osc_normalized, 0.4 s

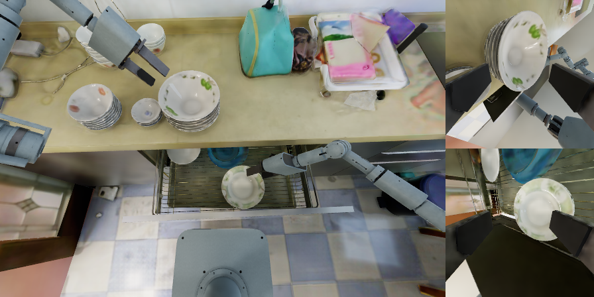R 498 -144 -130, -4 64 -76, 3 -76 -64, 88. L 726 200 181, -23 -65 -72, -22 -69 69, 88. Base. Head 0 68. Camera 304 0 643, 37 0 -93, 0 -100 0

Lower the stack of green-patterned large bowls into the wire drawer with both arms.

[0.006, 0.175, 0.726, 0.034, -0.009, -0.074, -1.00, 0.000, 0.000, 0.000, 0.000, 0.000, 0.000, -1.00, 0.000, 0.000, 0.000, 0.000, 0.000]
